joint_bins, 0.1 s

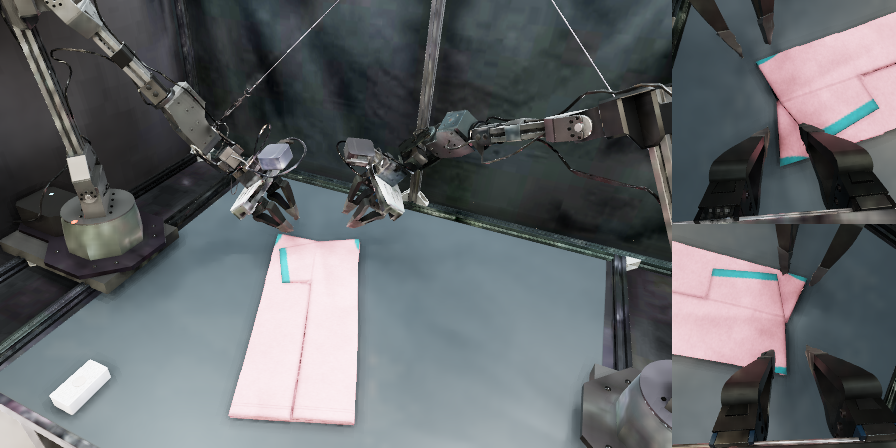R joints -35 35 -9 46 48 -101, 230 69 72, -26 61 -75, 81 56 18, 31. L joints 43 -6 61 65 -19 -31, 186 175 57, 20 -69 -69, -98 -15 -14, 31. Camera -472 -222 588, 74 34 -57, 43 -90 2

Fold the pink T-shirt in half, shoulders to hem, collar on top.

128 129 128 128 128 127 141 128 128 128 128 128 128 140
